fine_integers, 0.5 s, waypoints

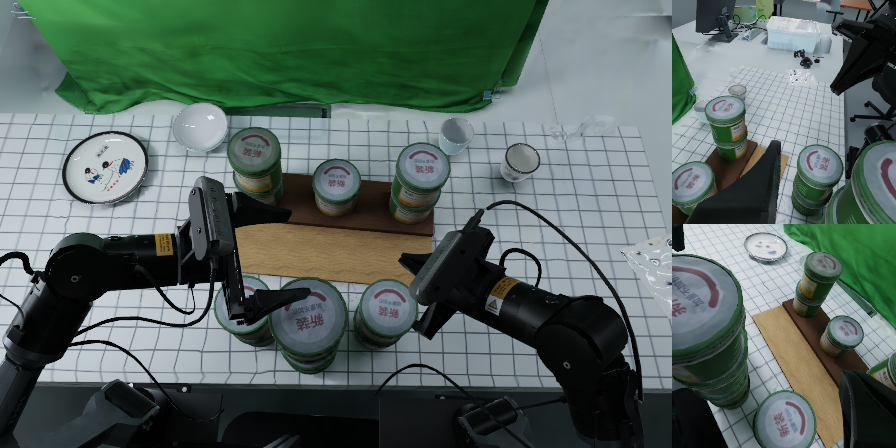R 191 -128 378, 49 60 -63, 83 -54 14, 0. L 185 25 415, 22 -91 -36, -96 -27 9, 98. Camera 12 -29 938, 38 0 -93, 4 -100 2
19092,-12753,37783,-22314,-13187,-11691,0,18458,2549,41496,17239,-12263,11023,9773

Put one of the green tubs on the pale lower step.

15632,-9454,39247,-20624,-13116,-11064,0,12733,5167,40479,16790,-13170,11260,9880
